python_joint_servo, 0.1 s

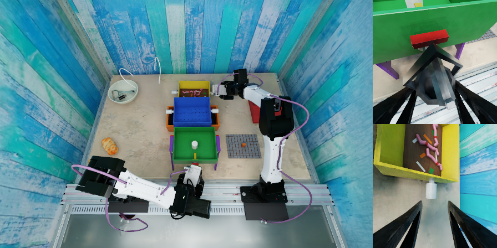R joints 9 129 96 -14 -24 -83, 560 -146 71, 54 50 -68, 78 1 62, 43. L joints -103 91 49 -38 -47 -82, 63 7 79, 69 -26 -67, -30 -95 7, 60. Camera -108 22 852, 49 3 -87, 1 -100 -2
right.servo_j([0.157, 2.260, 1.675, -0.251, -0.418, -1.444])
right.gripper.move(0.043)
left.servo_j([-1.790, 1.592, 0.850, -0.667, -0.829, -1.437])
left.gripper.move(0.060)

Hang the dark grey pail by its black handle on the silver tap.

right.gripper.move(0.044)
left.servo_j([-1.787, 1.625, 0.807, -0.570, -0.826, -1.426])
left.gripper.move(0.019)
